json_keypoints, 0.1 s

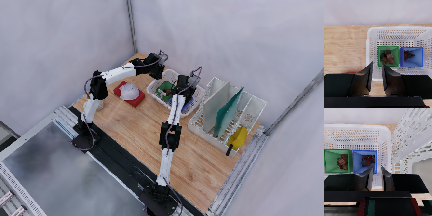R 545 -89 166, 71 -2 -70, -1 -100 2, 22. L 551 151 197, 74 -1 -67, -2 -100 0, 22. Camera -169 -454 1235, 43 35 -84, 63 -78 0
{"right": {"points": [459.8, -86.3, 249.8, 545.4, -67.7, 165.1, 545.1, -109.9, 166.1]}, "left": {"points": [462.4, 152.7, 277.6, 550.6, 130.0, 196.6, 551.5, 172.1, 196.7]}}

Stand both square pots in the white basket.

{"right": {"points": [412.4, -94.9, 299.9, 500.6, -76.7, 217.9, 499.7, -118.7, 218.3]}, "left": {"points": [417.1, 164.4, 304.5, 503.2, 142.5, 221.3, 504.1, 184.0, 221.7]}}
